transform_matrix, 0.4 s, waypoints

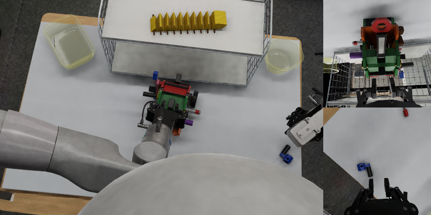R 375 -268 89, -24 30 -92, 68 73 6, 21. L 387 47 153, 70 -10 -71, 13 99 -1, 25. Camera 96 34 1021, 32 4 -95, 11 -99 0
right matrix: -0.690 0.683 -0.239 0.375 0.618 0.728 0.297 -0.268 0.377 0.057 -0.924 0.089; gripper: 0.021
left matrix: -0.704 0.134 0.697 0.387 0.088 0.991 -0.101 0.047 -0.705 -0.010 -0.710 0.153; gripper: 0.025

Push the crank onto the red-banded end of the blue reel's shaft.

right matrix: -0.757 0.608 -0.240 0.370 0.574 0.794 0.202 -0.278 0.313 0.015 -0.950 0.078; gripper: 0.020
left matrix: -0.704 0.134 0.697 0.386 0.088 0.991 -0.101 0.047 -0.705 -0.010 -0.709 0.152; gripper: 0.026
